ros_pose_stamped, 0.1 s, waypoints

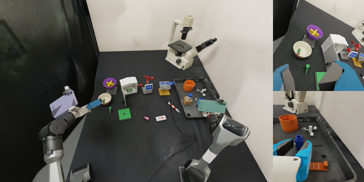R 482 -512 45, 92 -18 -36, -20 -98 0, 39. L 331 259 268, 87 -16 -47, 9 -88 46, 126. Camera -112 -6 858, 66 1 -75, 1 -100 -1
right_pose: {position: {x: 0.4820, y: -0.5124, z: 0.0453}, orientation: {x: 0.820, y: -0.081, z: 0.563, w: 0.057}}
right_gripper: {position: 0.0388}
left_pose: {position: {x: 0.3308, y: 0.2587, z: 0.2684}, orientation: {x: 0.842, y: 0.157, z: 0.481, w: 0.184}}
left_gripper: {position: 0.1255}

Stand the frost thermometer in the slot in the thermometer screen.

right_pose: {position: {x: 0.4655, y: -0.5052, z: 0.0577}, orientation: {x: 0.816, y: -0.083, z: 0.569, w: 0.055}}
right_gripper: {position: 0.0396}
left_pose: {position: {x: 0.3310, y: 0.2587, z: 0.2685}, orientation: {x: 0.843, y: 0.157, z: 0.480, w: 0.185}}
left_gripper: {position: 0.1265}
